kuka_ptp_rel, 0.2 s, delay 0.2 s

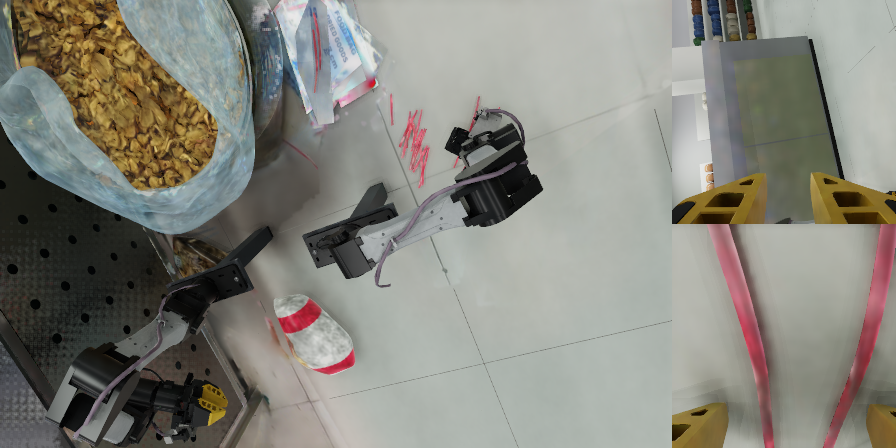R joints -83 177 74 11 1 -38, 32 -465 16, -1 4 -100, -71 -70 -2, 65. L joints 133 79 41 -81 -75 -30, -214 183 544, -61 -76 -22, 15 16 -98, 21. Camera 256 -500 1303, -22 33 -92, -40 -89 -23

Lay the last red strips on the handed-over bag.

R: PTP_REL {A1 0.00, A2 0.08, A3 0.07, A4 -0.17, A5 -0.13, A6 -0.08}
R: GRIP(61.5)
L: GRIP(20.7)
